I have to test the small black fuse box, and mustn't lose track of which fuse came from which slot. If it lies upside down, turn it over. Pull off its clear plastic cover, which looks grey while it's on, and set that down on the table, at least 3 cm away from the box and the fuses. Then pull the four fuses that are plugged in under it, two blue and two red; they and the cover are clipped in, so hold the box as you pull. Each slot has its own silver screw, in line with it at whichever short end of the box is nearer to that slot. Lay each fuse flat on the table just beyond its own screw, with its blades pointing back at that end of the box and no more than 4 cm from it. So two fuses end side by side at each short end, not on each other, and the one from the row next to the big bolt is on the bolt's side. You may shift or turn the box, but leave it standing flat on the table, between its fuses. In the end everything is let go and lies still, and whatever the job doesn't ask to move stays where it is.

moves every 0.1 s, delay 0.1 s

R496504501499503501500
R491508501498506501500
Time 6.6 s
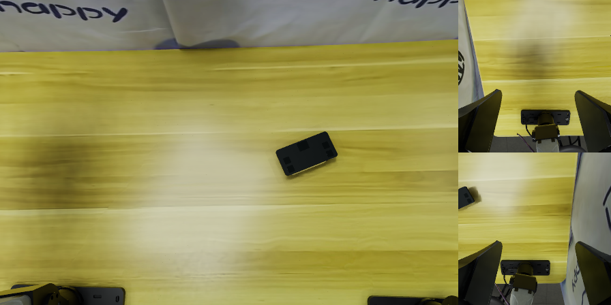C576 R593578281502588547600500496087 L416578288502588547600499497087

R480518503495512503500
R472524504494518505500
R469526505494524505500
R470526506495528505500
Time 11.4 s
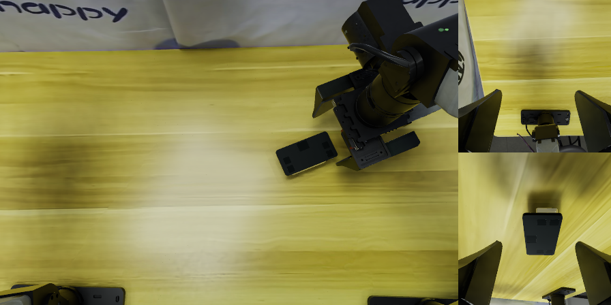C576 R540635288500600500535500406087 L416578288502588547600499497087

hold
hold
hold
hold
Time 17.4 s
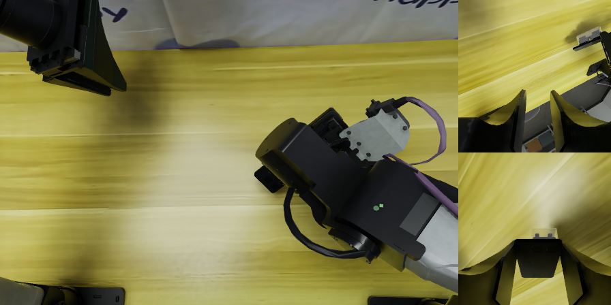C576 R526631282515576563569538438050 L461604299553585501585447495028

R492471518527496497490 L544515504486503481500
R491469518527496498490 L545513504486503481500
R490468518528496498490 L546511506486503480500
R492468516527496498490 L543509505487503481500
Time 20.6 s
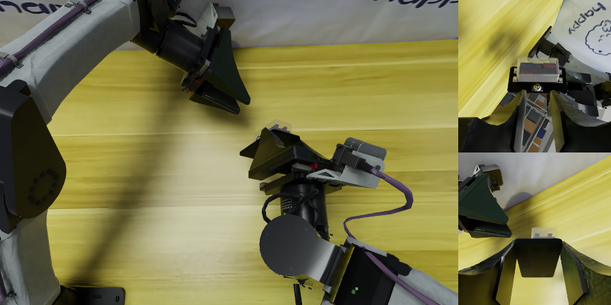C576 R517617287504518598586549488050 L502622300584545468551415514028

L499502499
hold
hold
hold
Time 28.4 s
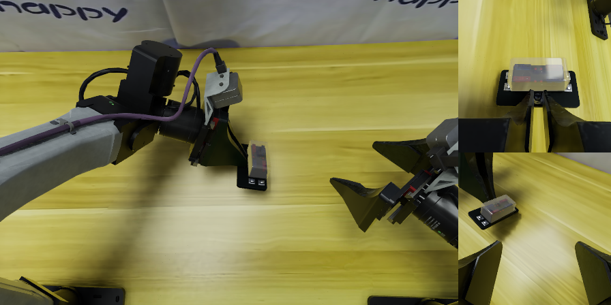C576 R540617275435533568575514565087 L503636279593531479495453412010

R472513495502472491500 L503495503536511485491
R467514497502473492500 L503500503536510485491
R462513499504473493500 L502505503535510485491
R459511502505473494500 L503515504528508488491
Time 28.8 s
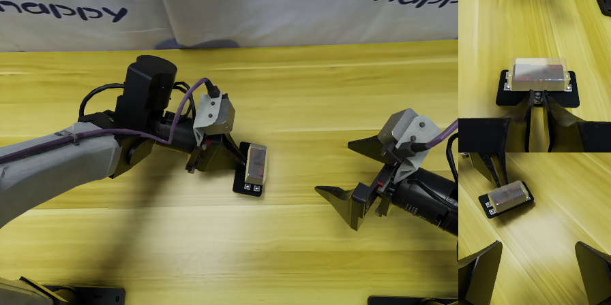C576 R532625275425544550560511580087 L503639278594526478483479404010

R460509504507475495500 L504522506520505491491
R470502504507480497500 L504521507513503494491
R473501503507482498500 L503516505509502496491
R476501502505484499500 L503507506508501497491
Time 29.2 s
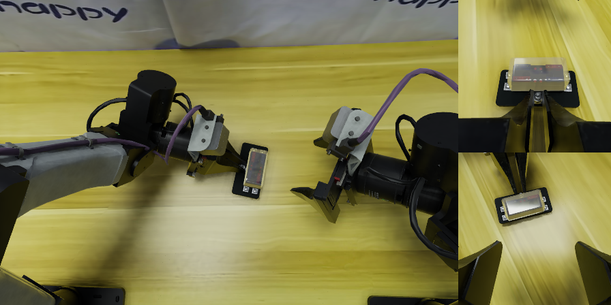C576 R524629277421549537545506589087 L503645278594523477478492403010

R475504500504484499500 L502506504506501498491
R478506498502485499500 L501508503504501498491
R480505497502486499500 L500510502503500500491
R482503497502488500500 L500510502
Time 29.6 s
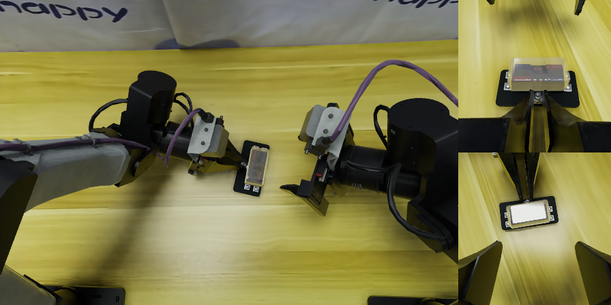C576 R519631278419551530536503593087 L504645279595523477478496403010

R484503496501489500500 L499510501501499501491
R485504495500489500500 L499511502501498502491
R487503495500490500500 L499511501
R490503492499492501500 L498513501499498504491
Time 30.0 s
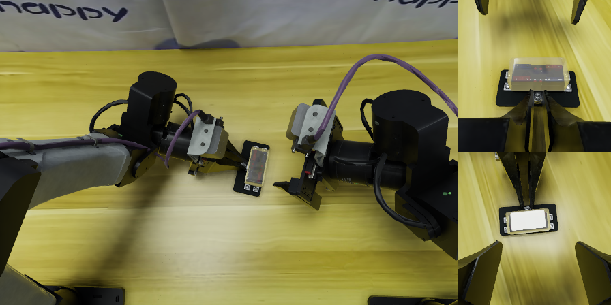C576 R516632280419552527532500595087 L504645279595523477477497403010

R492503490499493501500 L497516502499497505491
R493503490498494501500 L497516502499497505491
R493503490498494501500 L497516502498497505491
R494503491498494501500 L497516502498497505491
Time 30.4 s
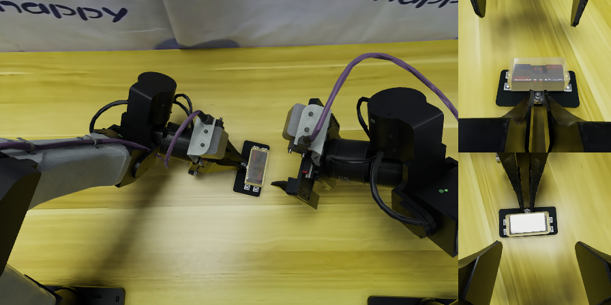C576 R515632279418552526530499595087 L503645279595523477477497403010

R495503492498495501500 L497515502498497505491
R497503495498496500500 L497515502498497505491
R498502496 L497515502498497505491
R499501498 L497515502498497505491
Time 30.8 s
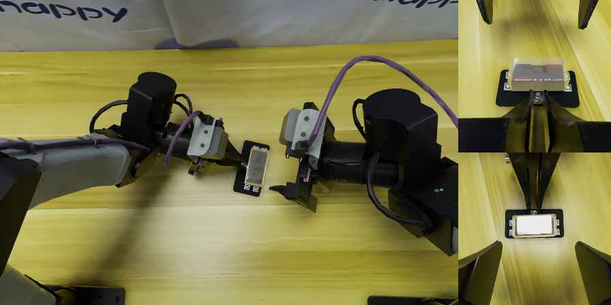C576 R514632278417551522526501597087 L503646279595523477477498403010

L497514502498497505491
L497511502498497504491
L497511502497497504491
L497511502497497504491
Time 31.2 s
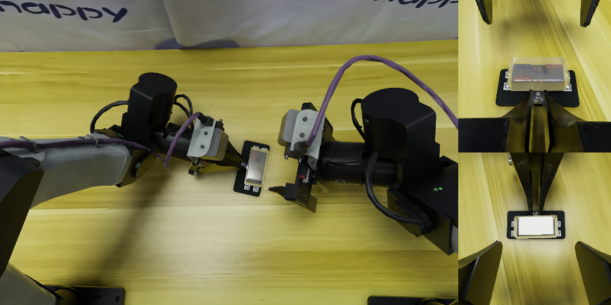C576 R514632277417551521525501597087 L503646279595523477477498403010

L498511501497497504491
L498511501497497504491
L498511501497497504491
L498511501498497504491
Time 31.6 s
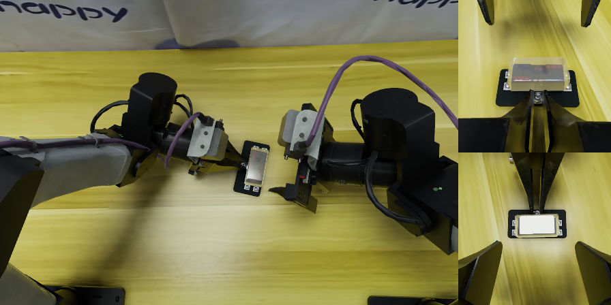C576 R514633277417552521525501597087 L504646279595523477477498403010

L498511501498497504491
L497511502498497504491
L497511502498497504491
R493505502 L497512501497496505491
R485510503 L496513500497496505491
R479514505 L496513500497496505491
R479511510503502502500 L496513501497496505491
R481505514504504503500 L496513500497496505491
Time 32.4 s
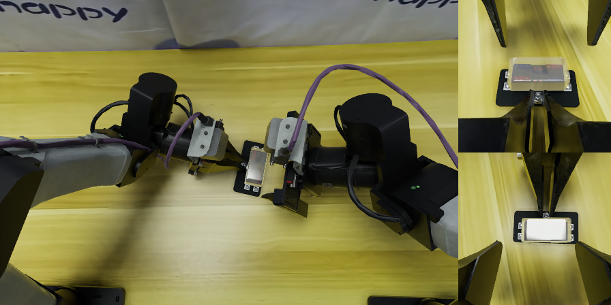C576 R509639275418555515521505598087 L504646279595523477477498403010

R486499515505504503500 L496513500497496505491
R489499512504504503500 L496513500497496505491
R492502510503504502500 L496513501497496505491
R494504510503504502500 L496513500497496505491
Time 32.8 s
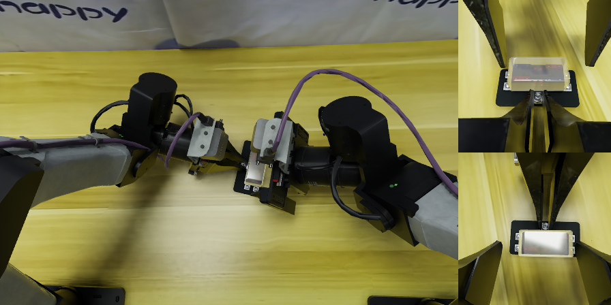C576 R506641277417553517522503598087 L504646279595523477477498403010

R495505509503504502500 L496513500497496505491
R496503509503504502500 L496513500497496505491
R497503507503503502500 L496513500497496505491
R498505506502503502500 L496513501497496505491
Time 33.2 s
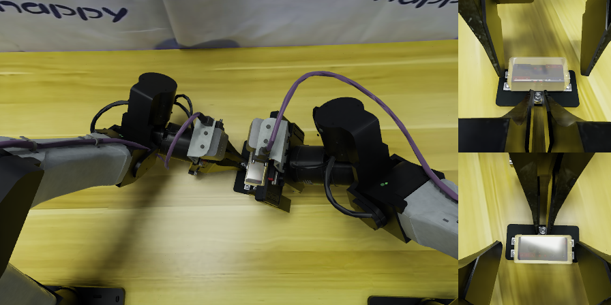C576 R505642278417553517522502598087 L504646279595523477477498403010

R498505505502503502500 L496513500497496505491
R499504504501503501500 L496512500497496505491
R500502503501503501500 L496513500497496505491
R501502502501503501500 L496513500497496505491
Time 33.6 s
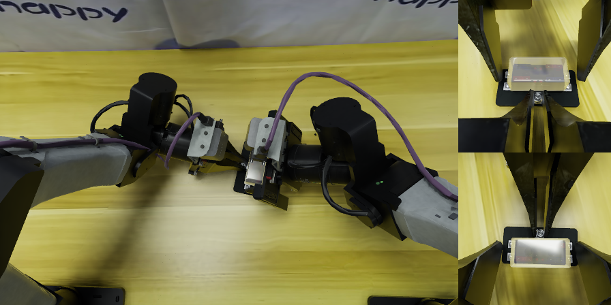C576 R504643278417552518522502598087 L504646279595523477477498403010

R501502502501503501500 L496513500497496505491
R501502502501503501500 L496513500497496505491
R502503500 L496513501497496505491
R502504499 L496513501497496505491
